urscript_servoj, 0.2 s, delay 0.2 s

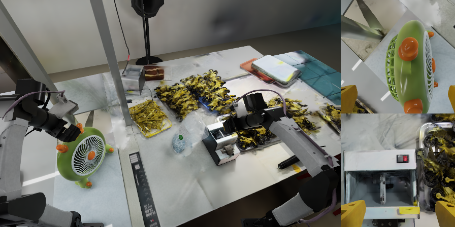R joints 14 95 90 -55 -1 -3, 400 -293 213, 48 15 -86, 30 -95 0, 71. L joints 7 90 115 -93 4 35, 305 428 322, 40 -1 -92, -44 -88 -18, 94. Camera -78 44 852, 65 -4 -76, -2 -100 3
servoj([0.2463, 1.6566, 1.5766, -0.9631, -0.0251, -0.0502]) # right
rq_move(61) # right
servoj([0.1269, 1.5639, 2.0128, -1.6238, 0.0624, 0.6157]) # left
rq_move(1) # left

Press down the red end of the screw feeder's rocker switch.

servoj([0.2524, 1.4586, 1.3689, -0.8371, 0.0021, -0.0209]) # right
rq_move(0) # right
rq_move(0) # left
